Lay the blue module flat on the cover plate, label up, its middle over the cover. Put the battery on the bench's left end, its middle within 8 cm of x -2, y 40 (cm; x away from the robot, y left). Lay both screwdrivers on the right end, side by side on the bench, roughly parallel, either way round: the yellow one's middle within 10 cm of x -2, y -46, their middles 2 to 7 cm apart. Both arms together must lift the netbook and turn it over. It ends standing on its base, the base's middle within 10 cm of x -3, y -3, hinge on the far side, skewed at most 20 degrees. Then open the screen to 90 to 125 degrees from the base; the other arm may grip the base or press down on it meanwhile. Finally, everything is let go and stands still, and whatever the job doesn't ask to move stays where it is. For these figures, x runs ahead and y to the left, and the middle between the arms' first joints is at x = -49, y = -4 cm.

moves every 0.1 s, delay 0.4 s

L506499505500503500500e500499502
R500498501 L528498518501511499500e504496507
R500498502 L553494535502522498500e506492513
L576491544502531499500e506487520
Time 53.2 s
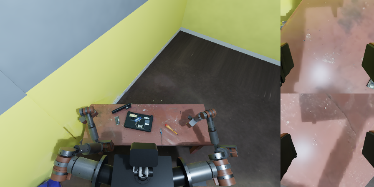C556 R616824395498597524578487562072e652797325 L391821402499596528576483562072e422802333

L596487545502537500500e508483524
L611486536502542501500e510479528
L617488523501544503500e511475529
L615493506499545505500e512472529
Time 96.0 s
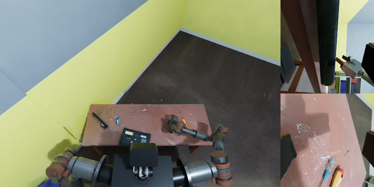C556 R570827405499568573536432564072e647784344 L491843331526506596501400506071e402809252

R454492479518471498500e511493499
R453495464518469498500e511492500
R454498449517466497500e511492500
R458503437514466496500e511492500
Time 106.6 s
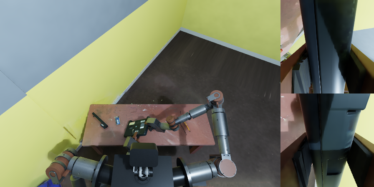C556 R514795379438569536434428523032e618697374 L496806363533510594435430530028e407809254

R500492507500500496500 L501494506
R500492508500501496500 L502494506500500497490e500504511
R499490507498501494500 L503493507499500495490e500505514
R499491507499500495500 L502493505499500497490
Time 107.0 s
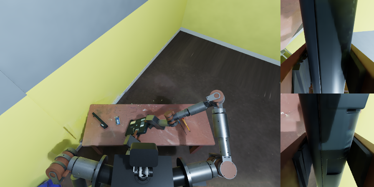C556 R514791382443575534429435525032e612685370 L497803366534510594430436532028e408810257

R499491507499500494500 L502493505499500496490
R499490507498501492500 L503492506499500494490
R499492506499501495500 L502494504499500496490e499504511
R499492505498501494500 L502494503499500495490e498504511
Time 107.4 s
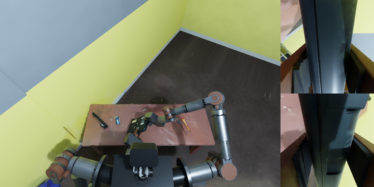C556 R514788385449579533424440526032e606675364 L498801368534510593426442533028e409811260

R499489506497500491500 L504491504498501492490
R498491503497500494500 L502493503499500495490
R497491502497500492500 L503493502498500493490
R497489504496500487500 L506492502497500489490
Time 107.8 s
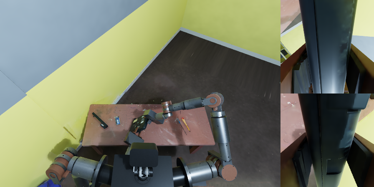C556 R514784387458586531418450528032e603671362 L499798370535509593420452535028e410812263

R496493502497499493500 L503495501499499494490e500503510
R496495502498500494500 L503496501498500494490e499503510
R497492504497501489500 L506494501497500488490
R494493504497499490500 L505495502496499487490
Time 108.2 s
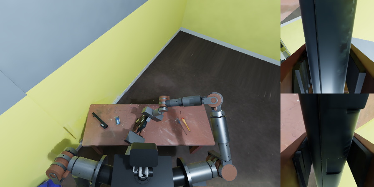C556 R514779389472593526411465530032e600672362 L501795371536508593413467537028e411812264

R493496503497500493500 L505496502496499487490
R494498504498500494500 L504498501496499485490
R494500504498500495500 L504500501496499485490e499502509
R494501504498501497500e489512504 L504500502495499485490e500502510
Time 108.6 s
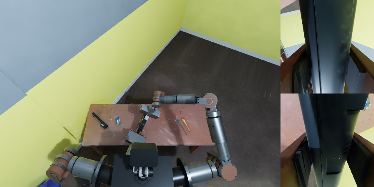C556 R513777390485596522407479530032e593675362 L503793371536507593409481537028e413813267

R493502504499501497500 L505499502495500484490
R492505504499502497500 L504502502495499484490
R492507504 L502504502495499484490
R492509503499501498506 L502505501495499483490
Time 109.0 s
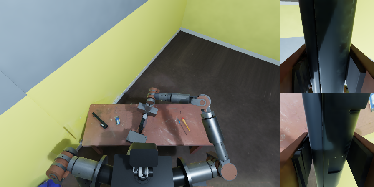C556 R511777392493598519405488529033e586678362 L505793372536506593407502536028e414813269

R492510503499501496500e485520504 L502506501495499483490
R495507502499501498506e492516505 L501503501497500489490
R494508500498500498500 L500504501497500490490
R494510502499500496500 L500506501496499488490
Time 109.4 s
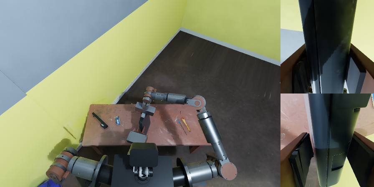C556 R508779394497598517405492530037e581683363 L505795373535505593409524533028e413814271

R494509501499501497506 L500504501497499491490
R495508500499501497500e491516502 L499504500498500492490
R495509501499500497500e490519502 L498505500498500491490
R494510500498500498500 L499505501498500492490
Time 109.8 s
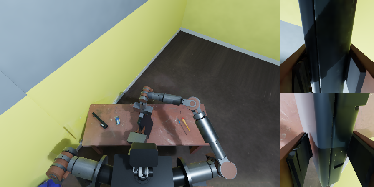C556 R506782395503599516405498530038e576689364 L505798373535505593413538531028e412814272

R496506500 L500502501498500494490
R497506500500501498500 L499502500498500494490
R497507500500500497500 L499503500499499494490
R496507499499500498506e492516500 L500503501499499494490
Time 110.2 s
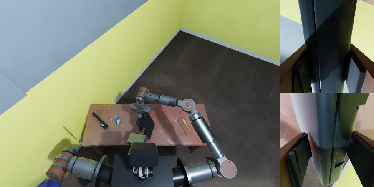C556 R504786396507599514405502530039e571695364 L505801373535504593416546530028e411815273

R497506500499501498500e494516501 L500502501499500495490
R497506500 L499501500499500495490
R498505500499501499500 L499502500499500496490
R499505499 L500502501499500497490
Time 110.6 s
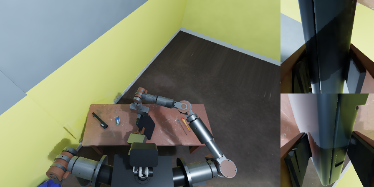C556 R503788396511598514405506530040e567699363 L505803373535504594419551528028e410815274

R498505499500500499500 L500501501499500497490
R499504500 L500501500499500497490
R499504500499501499500e497512501 L500501500500500497490
R499503500e497514501 L500501500500500497490
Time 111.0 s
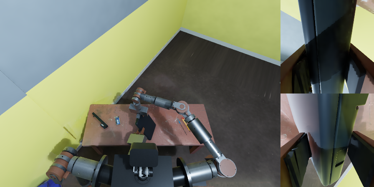C556 R502790396512598513405508530040e564703363 L504804373535504594420554527028e409815275

R497504498499500499500 L499501500
R499503499 L500500501499500497490
R499503500 L500500501
R499502500
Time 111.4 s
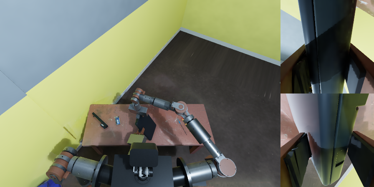C556 R502791396514598512405510530040e563706363 L504805373535504594421556527028e409815275

R499502499 L500500500
R500502500e502509503 L500501500
R500503500e502510503
R499504498 L500501500
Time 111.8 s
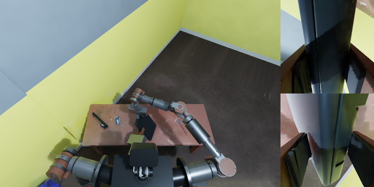C556 R501792397515598512405511530040e562708363 L504806373535504594422557527028e408815275

R500503500
R500503500 L500500500
R500502499 L500501501
R500502500 L500501501
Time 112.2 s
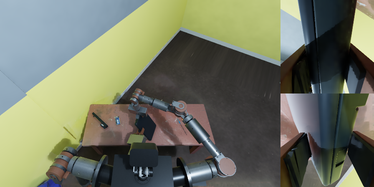C556 R501793397515598512405511530040e562710363 L504807373535504594422557527028e408816276

Re500507501
Re501507501
hold
hold
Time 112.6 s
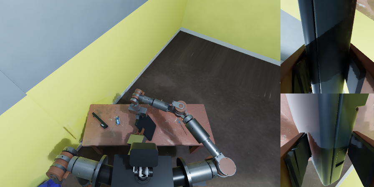C556 R501794397515598512405511530040e562711364 L504808373535504594422557527028e408816276

hold
R500500500500500500527
R500501500500500500527
R500500500500500500509 L500500500501500503490
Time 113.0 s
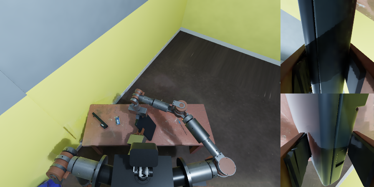C556 R501794397515598512405511530040e563712364 L504808373535504594422557527028e408816276

hold
hold
hold
R499495499
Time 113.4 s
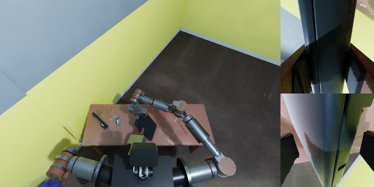C556 R501794397515598512405510530067e563713364 L504807374535503594424559527028e408816276

R498489498
R498490499
R498489499
R498487498
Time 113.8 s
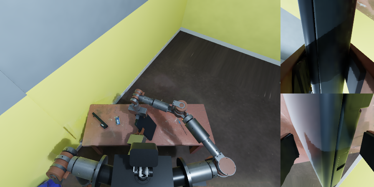C556 R501794396515598511405511530067e563712364 L504807374535503594423558527028e408816276

R498489499
R498489499e499502500
R498487499e499502500
R497489498
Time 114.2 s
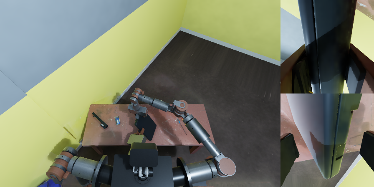C556 R500789396515598512405511530067e562710363 L504807374535503594423558527028e408816276

R499495500501506501495 L497503501499499497490
R500499502502512502495 L493505502498499493490
R501500504502513502492 L492506503496499492490
R502500505502513502492 L491507505495499492490e497499495
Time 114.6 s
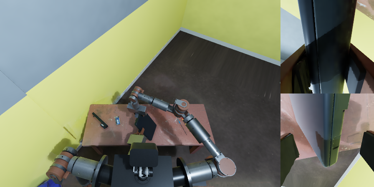C556 R499784395515598511405511530067e562710363 L504807374535503594423558527028e407816276

R503500506502513503492 L491507505493498491490
R503499507501513503492e508508507 L490507505492497490490
R504502507501513503492e509510507 L492507505491496490490
R503505506501513505492 L492508505490495490490
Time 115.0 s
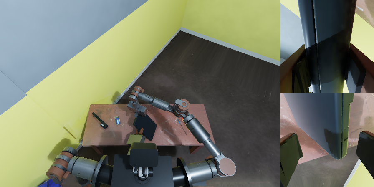C556 R500784396514598512413507548057e563710364 L501810375534505594430568522028e406816276

R505507509501512505492 L493507503490495489490
R505509510501512504492 L494507502490495490490e507499499
R503505505501507502492 L497504501494497494490e501501506
R503505505501507502492 L498504501494497494490
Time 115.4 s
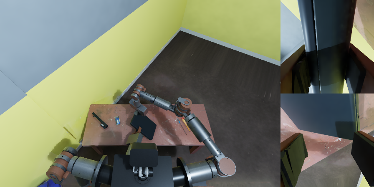C556 R501784400511599512424500565045e566712366 L497813377529513595440580507028e408815273

R504508508501512504492 L496507500491494491490
R504505506500507503492e508510505 L497504500495496494490
R504505506500507503492e509511505 L498505499495496493490e499502506
R504508508500511505492 L496509498493494490490e501501506
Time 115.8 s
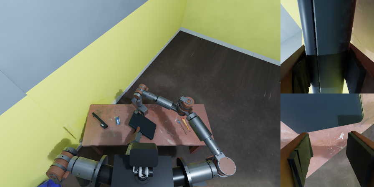C556 R502787403507599512435496576034e570714368 L495816378526522594450586494028e411814272

R504506506500507503494 L499505498496497494490
R504506506500507503492 L499506497496497495490
R504507508500511504492 L497509496495495492490
R504505506500508503495 L498507497497496494490e497502507
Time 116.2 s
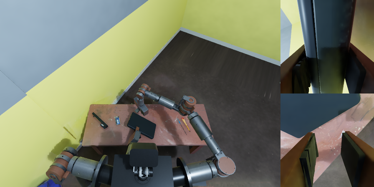C556 R504790406503599512447492584022e574717370 L494819377521529594462590481028e413814270

R503506506500508504494 L499507497498497495490e495503510
R504508509500511505495 L500508496498497493490
R504505506499507503500 L499506497498497495490
R504505505499508503495 L499506496499497496490
